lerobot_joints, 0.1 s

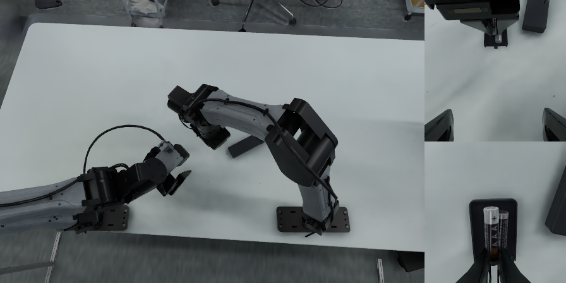R joints 53 118 85 -61 7 101, 234 -30 31, 5 -13 -99, -74 -67 5, 9. L joints -71 58 23 -11 -17 -17, 140 66 86, 50 -52 -69, -73 -69 -1, 70. Camera -50 -30 817, 33 0 -94, 1 -100 0
{"right_j1.pos": 53.2, "right_j2.pos": 118.0, "right_j3.pos": 85.0, "right_j4.pos": -61.2, "right_j5.pos": 6.7, "right_j6.pos": 101.0, "right_grip.pos": 9, "left_j1.pos": -70.5, "left_j2.pos": 57.9, "left_j3.pos": 22.9, "left_j4.pos": -11.1, "left_j5.pos": -17.4, "left_j6.pos": -16.5, "left_grip.pos": 71}

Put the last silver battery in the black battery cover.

{"right_j1.pos": 54.6, "right_j2.pos": 118.3, "right_j3.pos": 85.8, "right_j4.pos": -60.5, "right_j5.pos": 8.8, "right_j6.pos": 102.0, "right_grip.pos": 4, "left_j1.pos": -70.5, "left_j2.pos": 57.9, "left_j3.pos": 22.9, "left_j4.pos": -11.1, "left_j5.pos": -17.4, "left_j6.pos": -16.5, "left_grip.pos": 71}
